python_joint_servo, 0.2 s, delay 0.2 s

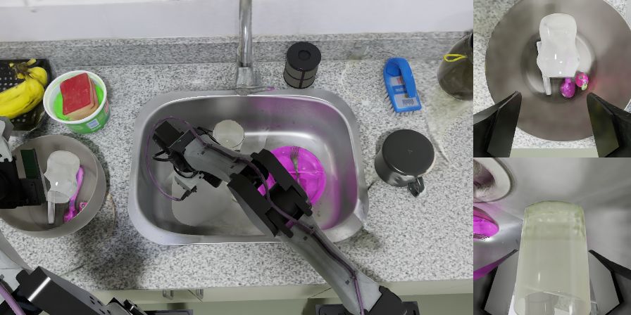R joints 45 161 125 -50 32 -94, 454 55 80, 42 -32 -85, 66 75 5, 77. L joints 49 83 67 -44 30 41, 268 436 320, 65 -1 -76, -1 -100 0, 76. Camera -4 37 1024, 41 -1 -91, -3 -100 0
right.servo_j([0.787, 2.805, 2.187, -0.866, 0.559, -1.640])
right.gripper.move(0.077)
left.servo_j([0.851, 1.452, 1.164, -0.773, 0.522, 0.715])
left.gripper.move(0.076)

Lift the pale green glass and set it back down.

right.servo_j([0.793, 2.803, 2.191, -0.946, 0.634, -1.667])
right.gripper.move(0.036)
